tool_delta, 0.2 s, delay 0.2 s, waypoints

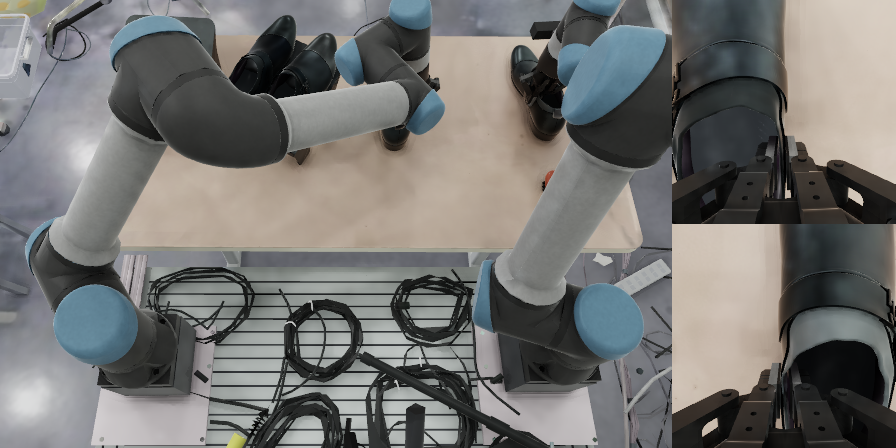R 460 991 769, -6 100 0, 99 6 12, 6. L 172 990 745, 13 99 1, 99 -13 3, 6. Camera 1064, 0 91 41, 100 0 0

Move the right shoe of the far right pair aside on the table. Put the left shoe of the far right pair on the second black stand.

R500493494500500500495 L501489459501500500494
